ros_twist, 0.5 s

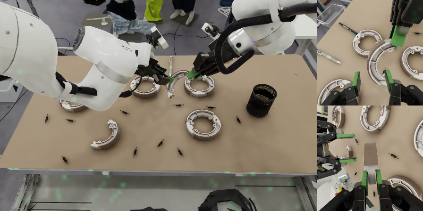R 488 -105 157, -5 72 -70, 33 -65 -69, 14. L 503 -16 145, 34 -65 -68, -89 -46 -1, 46. Camera -124 -6 705, 66 2 -75, 1 -100 -2

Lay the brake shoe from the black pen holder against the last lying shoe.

right_twist: {linear: {x: 0.000, y: 0.000, z: 0.000}, angular: {x: 0.00, y: 0.00, z: 0.00}}
right_gripper: {position: 0.000}
left_twist: {linear: {x: 0.019, y: -0.041, z: -0.056}, angular: {x: -0.04, y: 0.03, z: 0.06}}
left_gripper: {position: 0.046}
